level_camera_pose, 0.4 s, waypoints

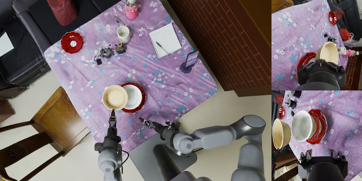R 46 1011 -92, -60 75 29, 70 66 -26, 59. L -129 935 -35, -6 67 74, 9 -74 67, 5. Camera 1148, 0 100 9, 100 0 0
R512753227440575529570566474059 L468734241494567574509426567005

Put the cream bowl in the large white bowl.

R512753227440575529570566474060 L486740244498567575513426566000
